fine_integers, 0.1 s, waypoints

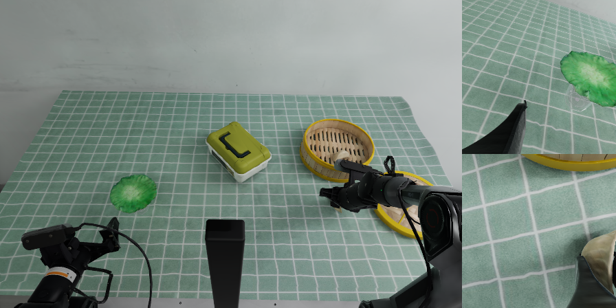R 316 -302 24, 41 4 -91, -19 -97 -13, 23. L 171 307 130, 92 3 -39, 12 -97 22, 100. Camera -128 -4 739, 65 1 -76, 1 -100 1
31630,-30211,2402,-29751,3193,-6255,2341,17142,30658,13027,25038,3443,16654,9980

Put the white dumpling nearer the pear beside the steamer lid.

31544,-30327,1892,-29820,3251,-6134,3782,17145,30656,13035,25035,3444,16656,9980
